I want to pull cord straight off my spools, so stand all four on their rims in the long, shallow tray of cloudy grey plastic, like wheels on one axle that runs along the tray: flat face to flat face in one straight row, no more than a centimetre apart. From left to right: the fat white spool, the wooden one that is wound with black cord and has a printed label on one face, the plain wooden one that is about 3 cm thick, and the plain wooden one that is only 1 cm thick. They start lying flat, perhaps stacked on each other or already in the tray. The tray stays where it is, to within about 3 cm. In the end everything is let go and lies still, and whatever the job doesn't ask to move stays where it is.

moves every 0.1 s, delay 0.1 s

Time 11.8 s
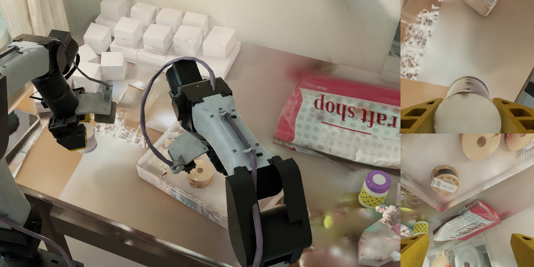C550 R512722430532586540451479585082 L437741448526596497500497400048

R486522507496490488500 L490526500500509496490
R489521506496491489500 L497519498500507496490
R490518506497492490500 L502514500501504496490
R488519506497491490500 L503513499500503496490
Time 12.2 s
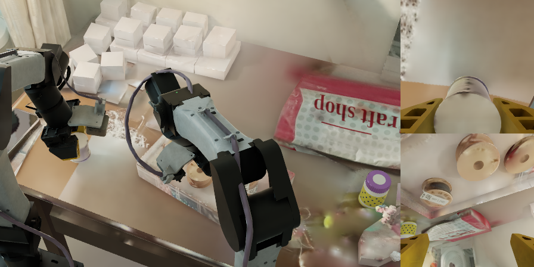C550 R506729433536584540441488580082 L433750449526596496493498400048

R491517504497493491500 L502511498499501496490
R495514503498494492500 L502508499499501496490
R497512503498495493500 L502506499499501496490
R497512502498495493500 L503506499500501496490
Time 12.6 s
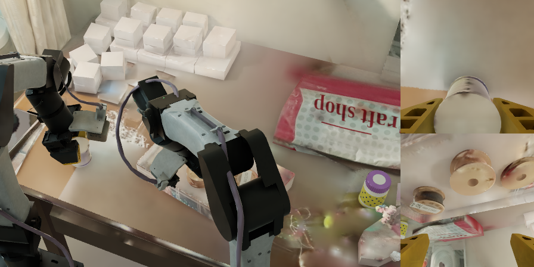C550 R502734435538583540435493576082 L433753448527596495491497400048

R497511501498495493500 L503506499500501496490
R498510501498495494500 L502505499499500497490
R498510501498496494500 L502504499499500497490
R498510502498496494500 L502504500500500497490
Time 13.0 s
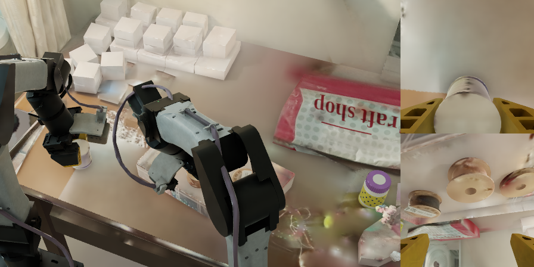C550 R501737435539583540432497573082 L433755448527596495491498400048

R498509501499496495500 L502504500500500496490
R499506501499497496500 L502503499499500497490
R501504500499498496500 L502502499499500497490
R501503500500499497500 L502501499499500497490
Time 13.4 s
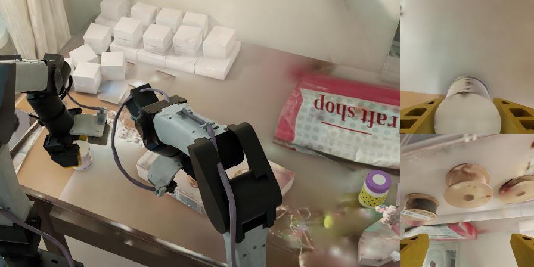C550 R500739436540582541430499572082 L433756448527596495491498400048

R501502500500499497500 L502500500500501497490
R501502500500499497500 L502500500500500497490
R501502500500499497500 L502500500500500497490
R501503500 L502500500
R501502499
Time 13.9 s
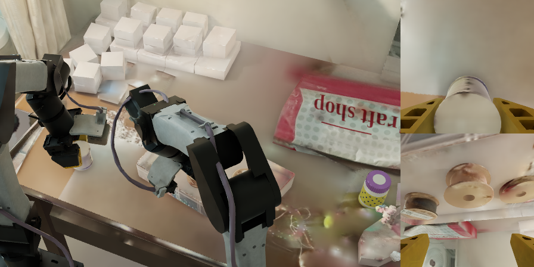C550 R500739436541582541430500571082 L434756448528596495491498400048

hold
hold
hold
hold
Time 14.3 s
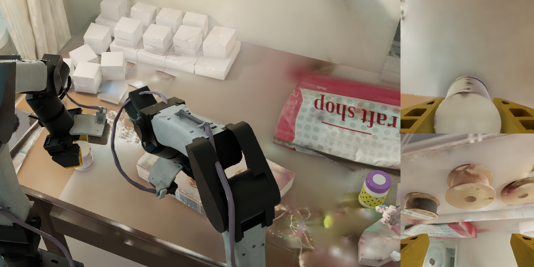C550 R500740436542581541430501571082 L434756448530595495491498400048

R500511499
R499519497
R500523495
R500520495
R500515498
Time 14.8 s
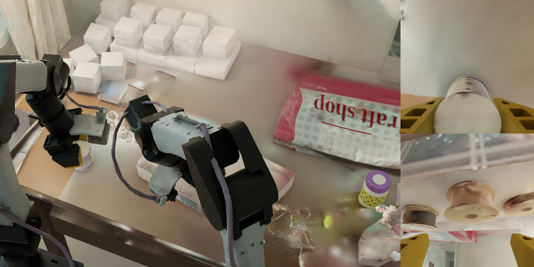C550 R500746435542581541429501570082 L434756448530595495491498400048

R500512500
R500510501
R501509501
R501509501
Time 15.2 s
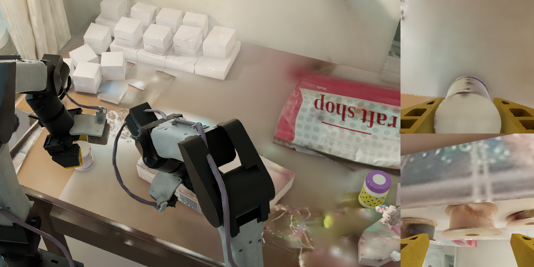C550 R500750435542581541429501570082 L434756448530595495491498400048

R501509500
R501508500
R501505500
R501502501
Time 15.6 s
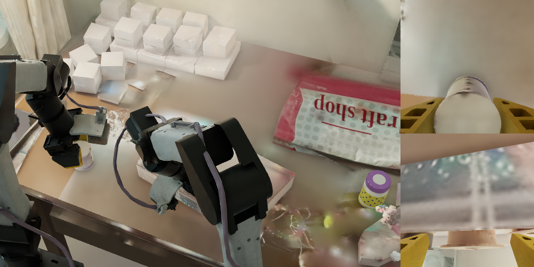C550 R500752435542581541429501570082 L434756448530595495491498400048

hold
hold
R501501501500501500460 L500500500500500500540
R501501501500501500460 L500500500500500500540
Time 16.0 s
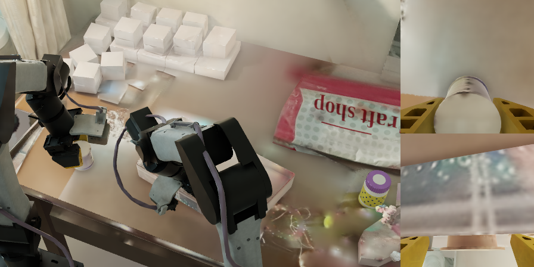C550 R500753435542581541429502570071 L434756448530595495491498400056

R501500501500501501481 L500500500500500500527
R501500501500500501486 L500500500500500500505
R500500500500500501485 L500500500
R499500500500500500485
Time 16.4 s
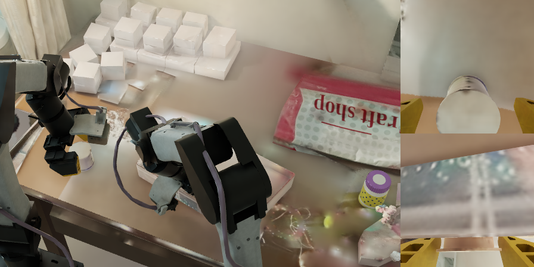C550 R500753435542581541429501570057 L434756448530595495491498400091

hold
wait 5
R501487499500503503490
R502475499500506506490
R502464499501512512490
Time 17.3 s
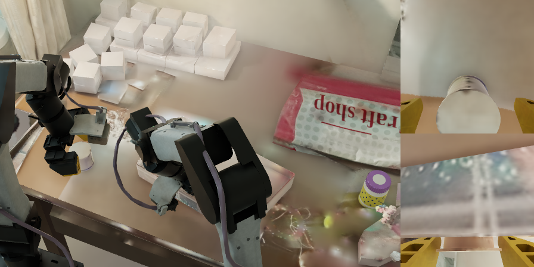C550 R501753434543581539430504571057 L434756448530595495491498400091

R502453504505517519490
R505448505509520523490
R509451502510521524490
R515462495508521524490 L500492501
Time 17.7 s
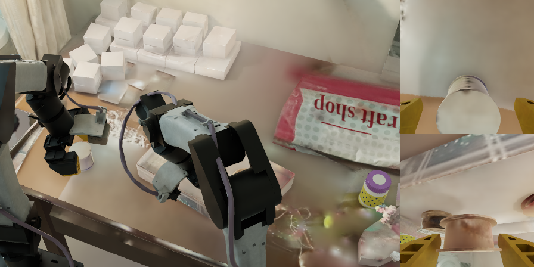C550 R505744431539587530441499581057 L434756448530595495491498400091

R519470491507521524490 L501484503
R522476487506521524490 L501474506
R525484481503520523490 L501463511503500500500
R525490478502519522490 L501459514506500500500
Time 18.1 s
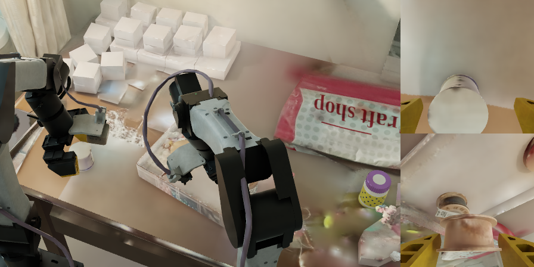C550 R514735429528592528463483592057 L434753446529595490491492401091

R524492479502519522490 L501458514507500499500
R523492479502518522490 L511458510508505501500
R523493479502518522490 L522459507509509503500
R519493481503516521490 L533466504511513505500
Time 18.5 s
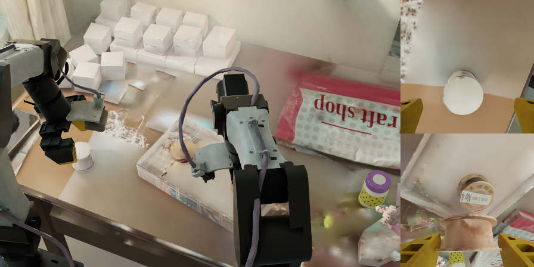C550 R525734421516596523488479597057 L435744447529595490489493401091

R516494483503515520490 L540473501512515507500
R510494486503512518490 L536479499510513507500
R510494486503511517490 L536482499510512508500
R512494486503511517490 L537483501511512508500
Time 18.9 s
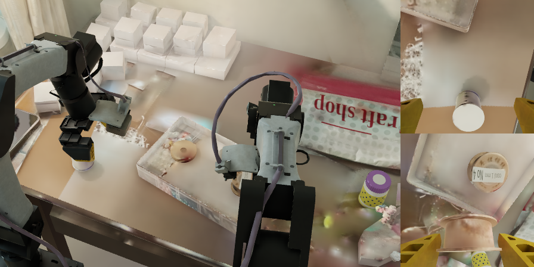C550 R533734416506597522508478597057 L446740445523597492473498404091

R511494487504510515490 L536484501510511507500
R511494488505510515490 L536486501510511507500
R511494488505510516490 L538489501509511508500
R511493489505509515490 L537492500508511508500
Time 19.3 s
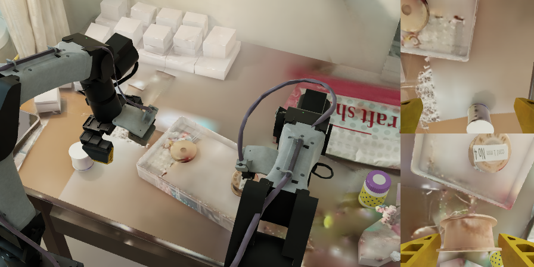C550 R541734411496597522528480594057 L460737442515599496455503411091

R511493489505509515490 L538492500509511508500
R511494490505509515490 L539491500510512508500
R511494492505508514490 L538491500509511507500
R512495493505509515490 L538491499509511507500
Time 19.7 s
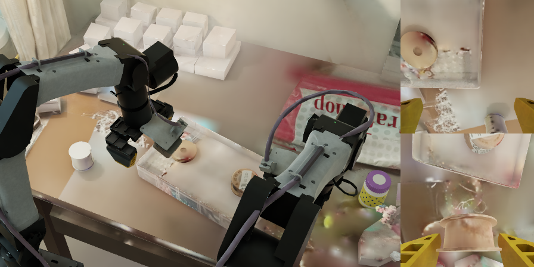C550 R548734406487596525544483588057 L473737439508600501441505419091

R514496494505510515490 L540492499509512507500
R515494497506509513490 L539492499509512506500
R516492498507509513490 L540492498510513506500
R519490499508510512490 L541492498510514507500
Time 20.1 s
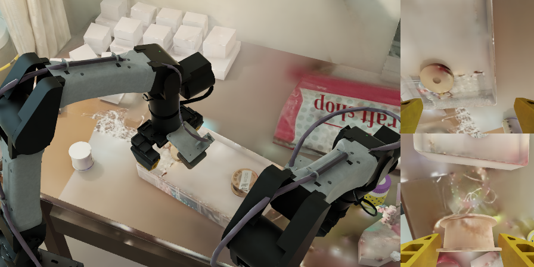C550 R553737401478594525556491582057 L484738437502600505430505428091

R519490501508510511490 L540492498510514507500
R520492501508510511490 L540493498510514507500
R521494500508511511490 L541493497510515507500
R520495500508511510490 L540493498509515505500
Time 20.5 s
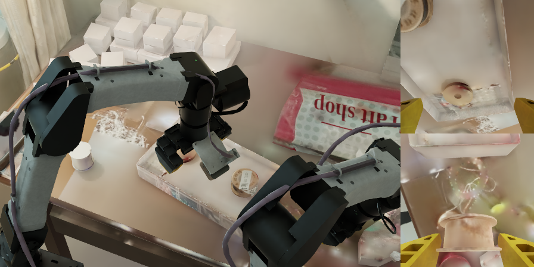C550 R559738397469591529567499574057 L496738435496599511421503439091

R513492504508506506490 L541495497509516506500
R506489508508502503490 L539496497509515506500
R503487510507500501490 L537497497509514505500
R503488509507501500490 L528496498508511504500
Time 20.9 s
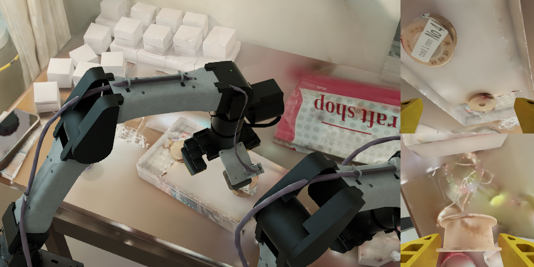C550 R563739394464587533573504568057 L510739432491598517411500454091

R504489508506501500490 L523496499508510503500
R503490508506501500490 L520495500507509502500
R503491507505501499490 L519497499506508502500
R501494504503500500490 L516497498506507502500
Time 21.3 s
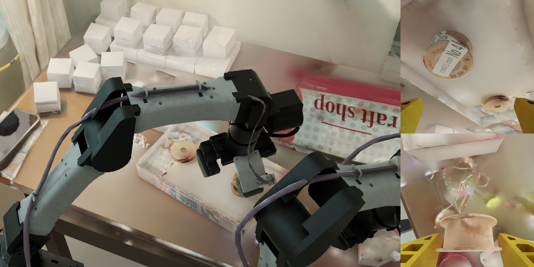C550 R564737396464586536574502568057 L516740431490597522407499462091

R501496502 L515497498505507502500
R501497501 L513496498505506502500
L514496498505506501500
L513497498505506502500
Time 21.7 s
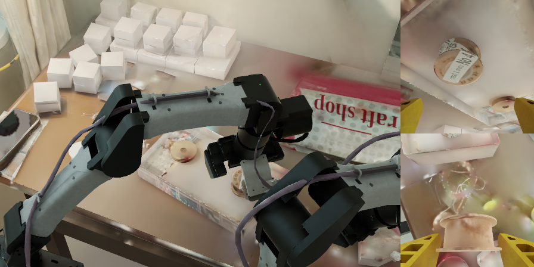C550 R564736397464585538574501568057 L520741430489596524406498467091

L512497498505505502500
L509496498504504501500
L506495499504503500500
L505494499504503500500
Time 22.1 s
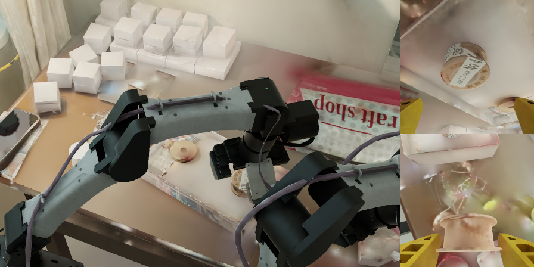C550 R564736397464585538574501568057 L522742430488596526405496470091

L505494499504502500500
L505494499503502500500
L504495498503502500500
L502498499
